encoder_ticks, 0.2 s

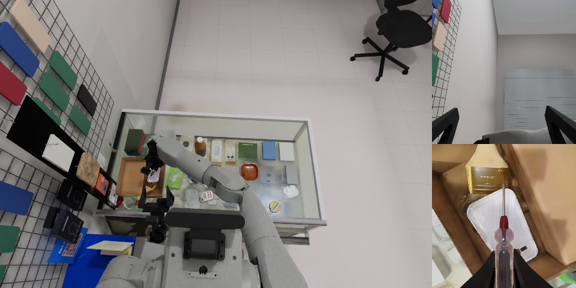R joints -59 12 83 45 14 14 78, 509 314 72, -29 17 -94, 38 92 6, 18. L joints -44 7 -4 -135 -6 -42 -13, 319 216 383, 73 4 69, 5 -100 0, 89. Camera 57 -16 1336, 44 0 -90, 5 -100 2
1378,2181,2994,2557,2211,2204,2936,18,1550,2130,2002,512,1976,1571,1896,89

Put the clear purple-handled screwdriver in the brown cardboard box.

1380,2202,3001,2515,2214,2227,2920,11,1550,2130,2002,512,1976,1571,1896,89
